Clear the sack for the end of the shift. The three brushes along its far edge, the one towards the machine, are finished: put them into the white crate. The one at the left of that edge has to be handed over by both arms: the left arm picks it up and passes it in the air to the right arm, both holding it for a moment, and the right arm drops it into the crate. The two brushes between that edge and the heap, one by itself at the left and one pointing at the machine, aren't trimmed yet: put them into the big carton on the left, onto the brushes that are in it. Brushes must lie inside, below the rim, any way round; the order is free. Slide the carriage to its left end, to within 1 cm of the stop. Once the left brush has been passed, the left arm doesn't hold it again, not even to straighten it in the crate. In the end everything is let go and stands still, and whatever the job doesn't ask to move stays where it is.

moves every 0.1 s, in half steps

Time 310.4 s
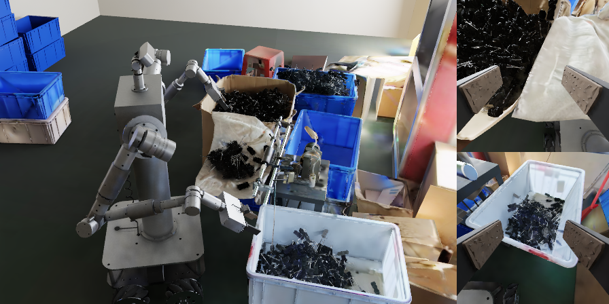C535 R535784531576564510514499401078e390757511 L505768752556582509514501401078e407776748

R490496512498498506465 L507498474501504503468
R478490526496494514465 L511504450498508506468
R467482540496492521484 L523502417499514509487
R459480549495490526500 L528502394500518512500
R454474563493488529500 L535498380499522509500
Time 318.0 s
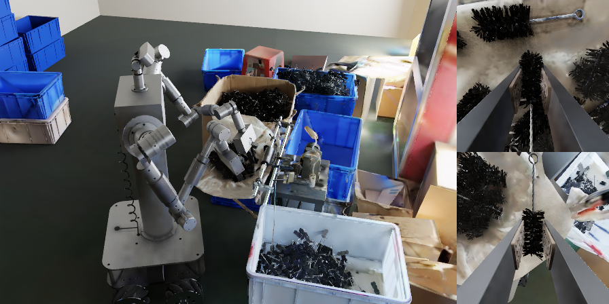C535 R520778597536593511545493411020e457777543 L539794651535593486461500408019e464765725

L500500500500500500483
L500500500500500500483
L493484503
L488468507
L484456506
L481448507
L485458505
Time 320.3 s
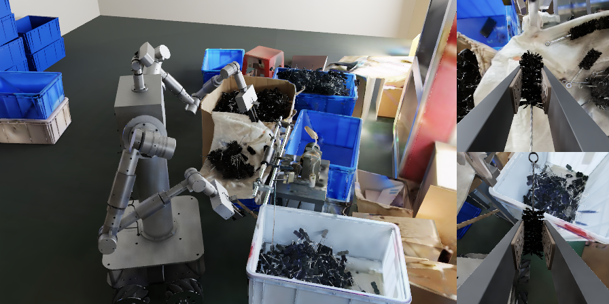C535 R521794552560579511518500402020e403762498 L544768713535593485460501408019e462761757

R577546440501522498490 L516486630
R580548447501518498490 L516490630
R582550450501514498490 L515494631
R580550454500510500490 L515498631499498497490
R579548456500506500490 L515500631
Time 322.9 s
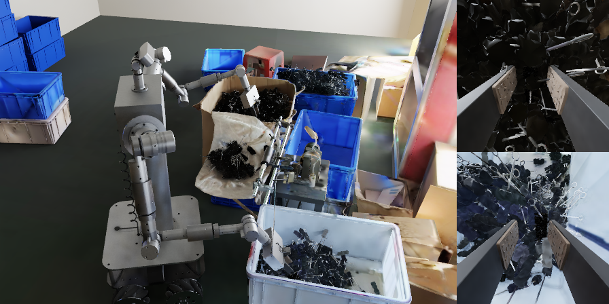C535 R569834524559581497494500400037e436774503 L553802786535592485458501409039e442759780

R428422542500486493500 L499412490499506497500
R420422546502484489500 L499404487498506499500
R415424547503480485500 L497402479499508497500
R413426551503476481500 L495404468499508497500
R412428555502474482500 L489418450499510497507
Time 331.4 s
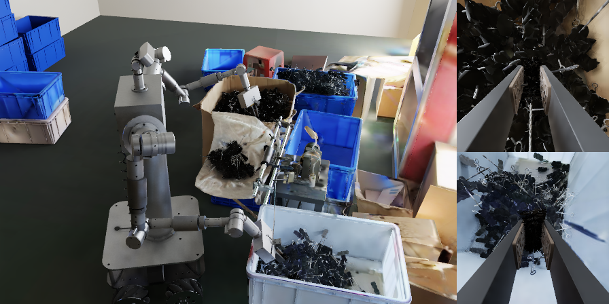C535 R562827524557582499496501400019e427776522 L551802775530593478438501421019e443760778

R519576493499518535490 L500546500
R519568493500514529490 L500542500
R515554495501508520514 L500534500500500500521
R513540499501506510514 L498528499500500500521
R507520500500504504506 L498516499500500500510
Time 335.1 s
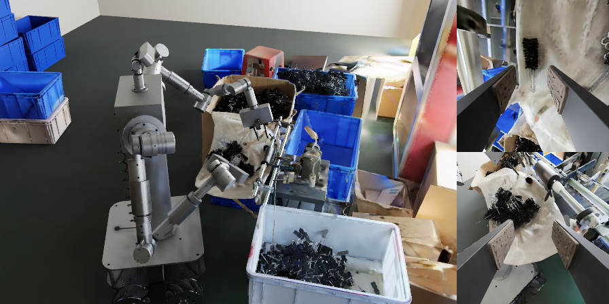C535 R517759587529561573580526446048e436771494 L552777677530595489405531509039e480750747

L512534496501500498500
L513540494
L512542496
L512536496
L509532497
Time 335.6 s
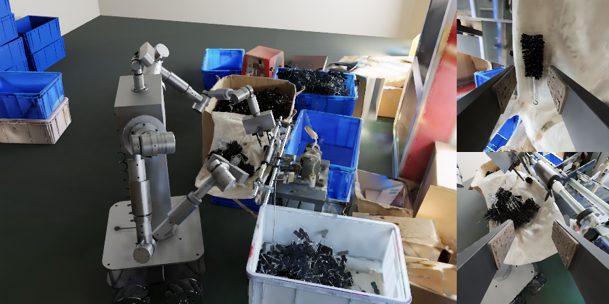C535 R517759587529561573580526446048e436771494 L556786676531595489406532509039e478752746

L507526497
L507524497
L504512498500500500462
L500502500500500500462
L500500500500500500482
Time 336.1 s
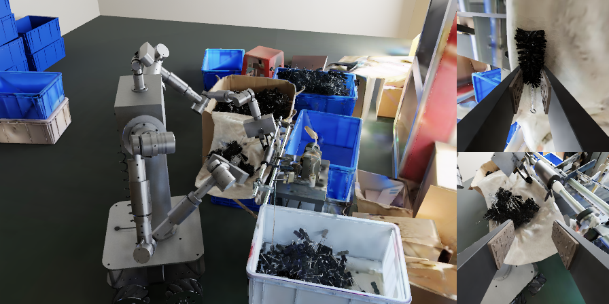C535 R517759587529561573580526446048e436771494 L558791675531595489405532509019e477753746

L500502500500500500482
L500500500500500500482
L493484503
L490468505
L487454506
L485446505
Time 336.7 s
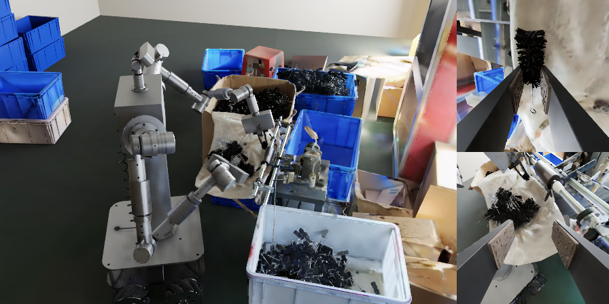C535 R517759587529561573580526446048e436771494 L554784676530595489405531509019e478752746

L488458504
L491470503
L494484501
hold
hold
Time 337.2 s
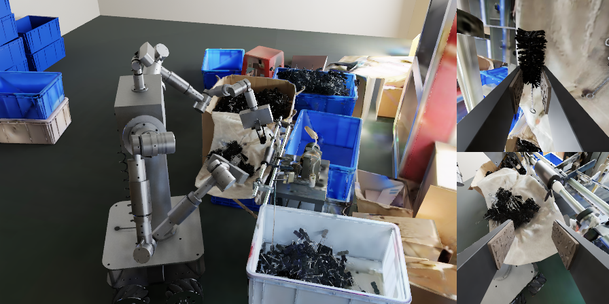C535 R517759587529561573580526446048e436771494 L553778676530595489406532509019e480751746

hold
L492496478499504497490
L484492459499508497490
L473488435500516496490
L466484416499520494490
L460482403499522494490
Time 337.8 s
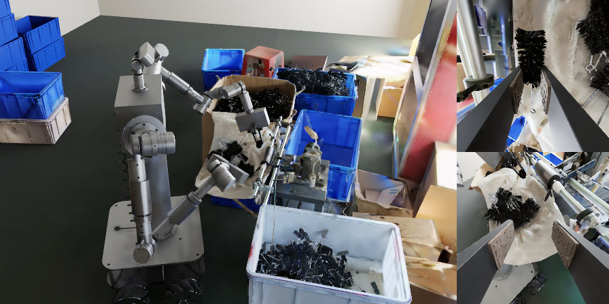C535 R517759587529561573580526446048e436771494 L548776664532594486408534518019e481751741

L457480394500524493490
L457480389500524493490
L457482389499522494490
L460484389499520494490
L463486388499518494490
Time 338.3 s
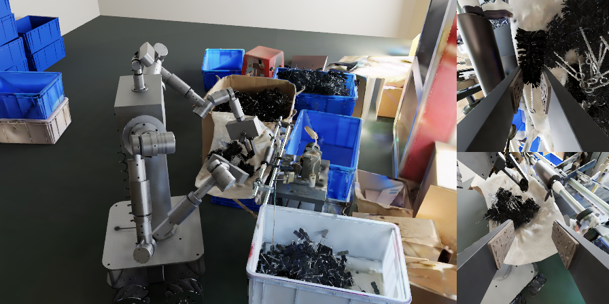C535 R517759587529561573580526446048e436771494 L535771632534591477417540538019e484748723

L466488387499516497490
L466490387499514497490
L470492400500512496490
L473494413499510497490
L481494438498506499490
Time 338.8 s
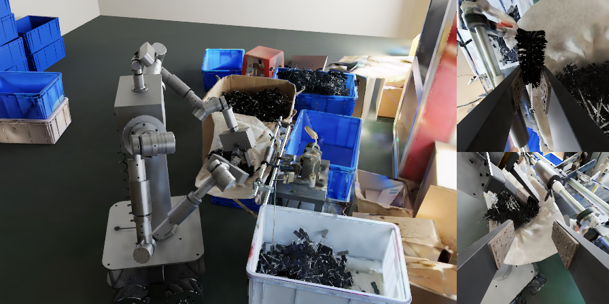C535 R517759587529561573580526446048e436771494 L528769608533591474422542546018e485743706

L488494456499504497490
L494496477e510484492
L499500494e509488504
hold
hold
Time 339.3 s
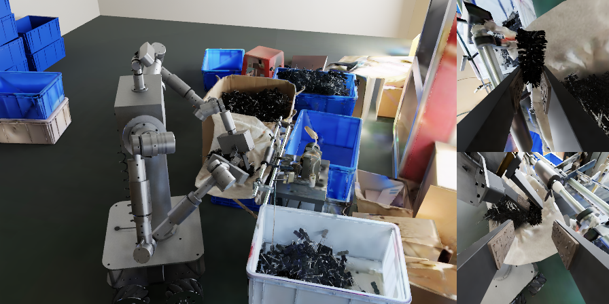C535 R517759587529561573580526446048e436771494 L526769602534590473423543548019e486740703

hold
R509512515
R518526531
R519530536
R519530536
R514524530
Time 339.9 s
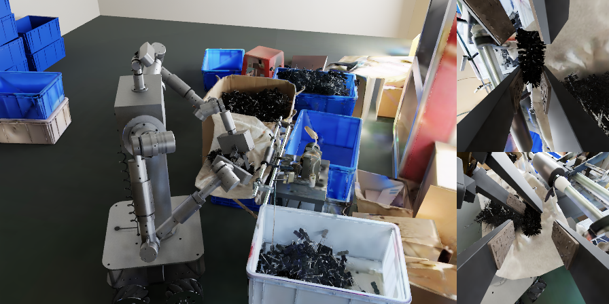C535 R522766594529562573580526446048e438773498 L526769602534590473423543548019e486740703

R510518525
R506510513500500500460
R501502503500500500460
R500500500500500500471
R500500500500500500481
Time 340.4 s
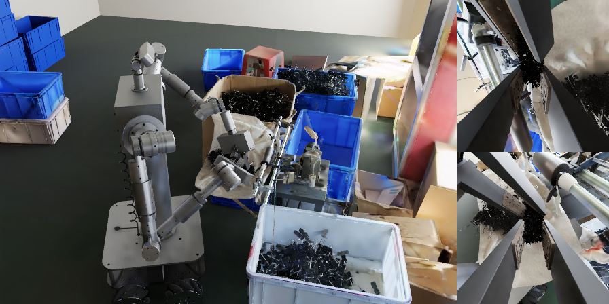C535 R522768597529562573580527446020e439773500 L527769602534590473423543548019e486740703

R500500500500500500481
R500500500500500500481
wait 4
L500500500500500500535
L500500500500500500535
L500500500500500500522
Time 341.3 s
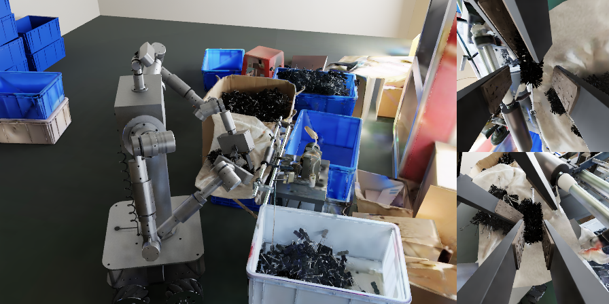C535 R523768597529562573580526446019e438773500 L526769602534590473423543547053e486740703

hold
hold
hold
R485498479 L494482513500500500509
R473496457 L489464524500500500509
R463512428493502496490 L496460533499498497500
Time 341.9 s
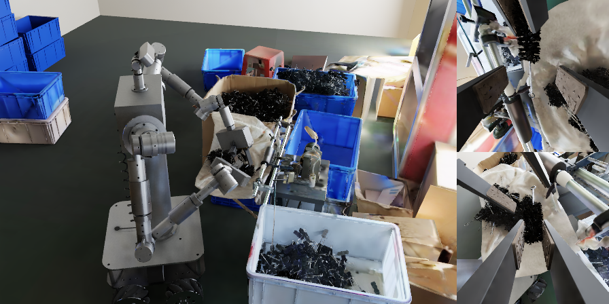C535 R520767593529561573580526446019e434772498 L525765604534590473424543548062e487740704

R459528409487502491490 L499462538497496493500
R460548396478504490490 L515478543494490484500e506508547
R463560391473504487490 L529492547492484476500e501518558
R479570389476512489490 L533502548493484474500
R495576390478520493490 L536508547493484474500
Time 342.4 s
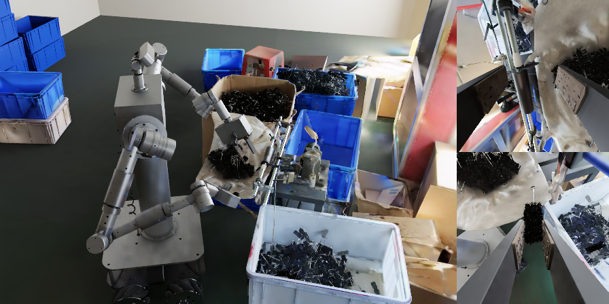C535 R511781562542571557578504438019e401755487 L531759616554580472429560535062e487743717

R527578403485530497490 L537510545491484473500
R558576418493538500490 L536512544491484473500
R578570434496542502490 L538514544493484474500
R588566445498542503490 L539514542492484476500
R592560453499540502490 L544520531494488480500
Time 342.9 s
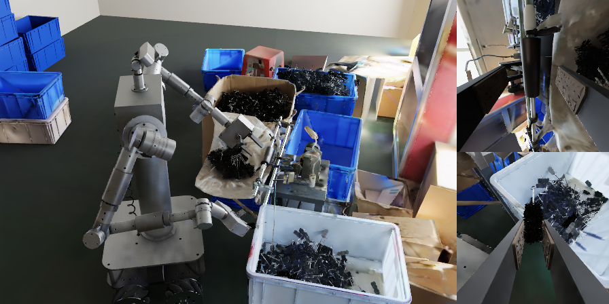C535 R529802542557575533550500414019e398759498 L542762627575562476442579520062e483749729

R593558455499540502490 L547528519495492485500
R595556456501538503490 L546530503497496493500
R595554459501536503490 L540532493
R593552463499536502490 L533526490
R590550463499536502490 L527520491
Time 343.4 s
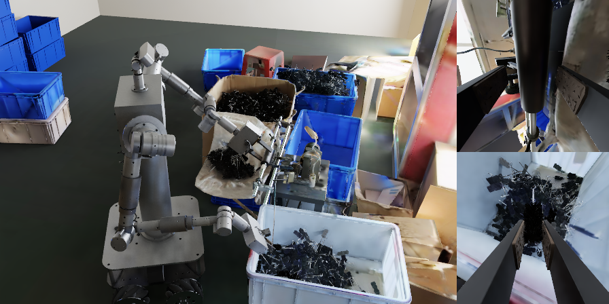C535 R552816530562577513519500402019e414771512 L552769628579558477445582517062e482750732

R587550465499532502490 L515510495500498500460
R584550469500528500490 L503500499500500500460
R565552477501520503490 L500498500500500500460
R547552485500516507490 L500500500500500500463
R529546492499510509517 L498500499500500500463
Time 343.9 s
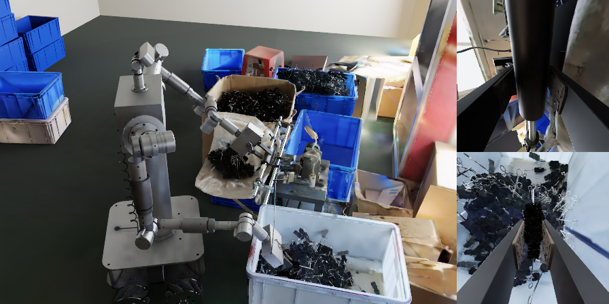C535 R571832523560580497494500400023e434777522 L554771627579558478445582517038e482750732

R514540500501504510517 L500500500500500500463
R507522500501502506508
R503504499
hold
hold
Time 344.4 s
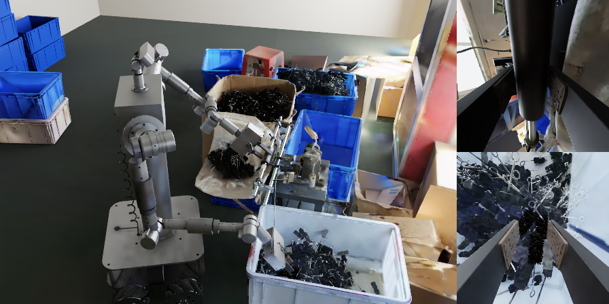C535 R572836523557582496493500400035e436778523 L554771627579558478445582517038e482750733

hold
R482480505 L505500515
R465462511499498497500 L510500533
R445442515499496497500 L511500545
R429428518499496497500 L514502552
R422418521499494494500 L516502553
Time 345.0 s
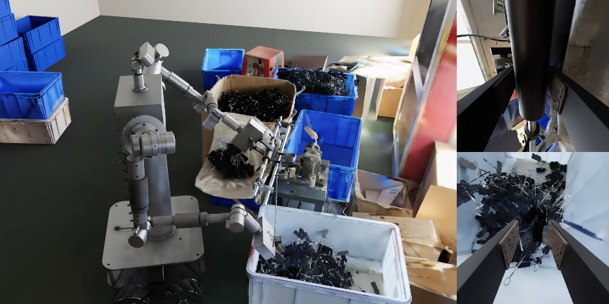C535 R560821526560580497495500400035e425776524 L557771637578558477445582517038e481750741

R418414521500492493500 L516500553
R416410520500492493500 L514500549
R414408519500492493500 L513502546
R423416517500492493500 L511502535
R429426514499492494500 L507500526
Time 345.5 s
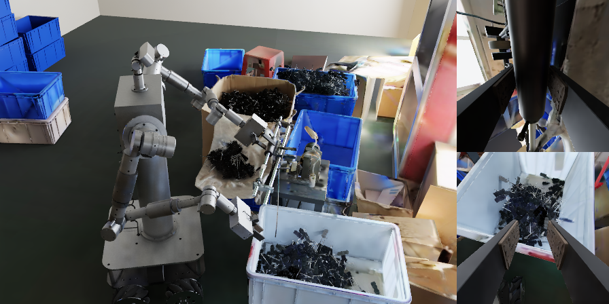C535 R539796532566575502504500400035e403768523 L560771648578558477445582517038e479749751

R449446510500496496500 L506500520
R465464506499498497500 L504500519
R483482504 L502500511
R496496500
hold
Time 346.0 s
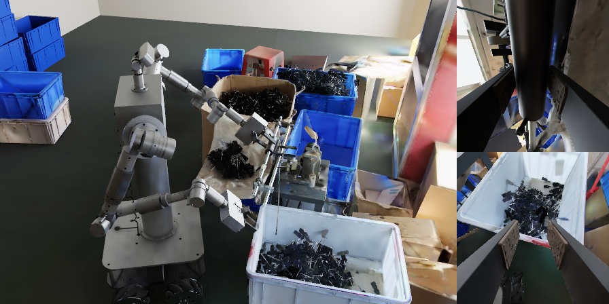C535 R533790533567574503505499400035e396764523 L561771650578558477445582517038e478749753

hold
L500500500500500500521
L500500500500500500521
L499500502500500500514
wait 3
L482486505
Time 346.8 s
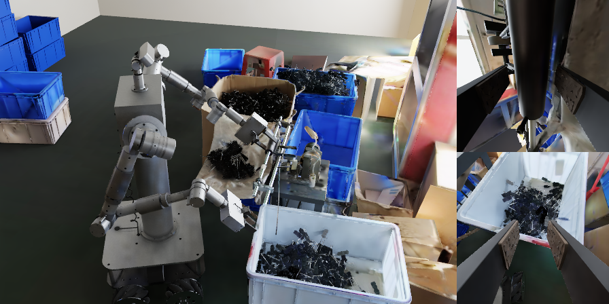C535 R532790533567574503505499400035e396764523 L560770651578558477445582517059e478749754

L465474511
L448460514
L436446518
L436444518
L439446518
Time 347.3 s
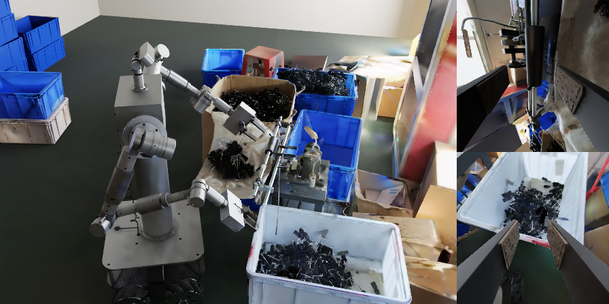C535 R532790533567574503505499400035e396764523 L545757655579558477445582517059e477749756

L454458513
L470472509
L485486505
L497496501
hold
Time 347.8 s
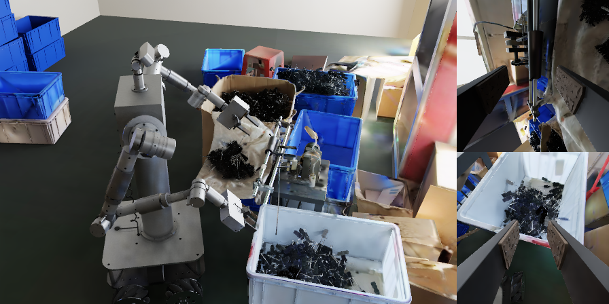C535 R532790533567574503505499400035e396764523 L539752657578558477445582517059e477749756

hold
hold
hold
hold
hold
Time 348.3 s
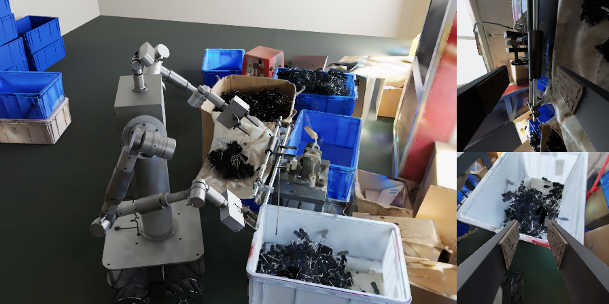C535 R532790533567574503505499400035e396764523 L539752657578558477445582517059e477749756

hold
hold
hold
hold
hold
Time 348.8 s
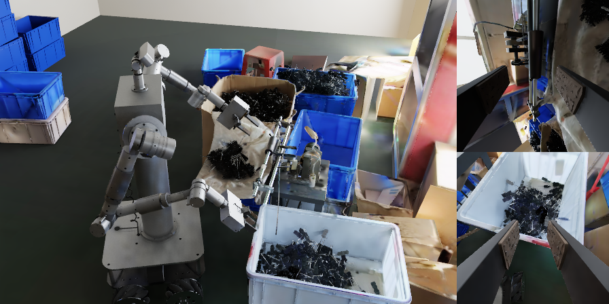C535 R532790533567574503505499400035e396764523 L539752657578558477445582517059e477749756

done
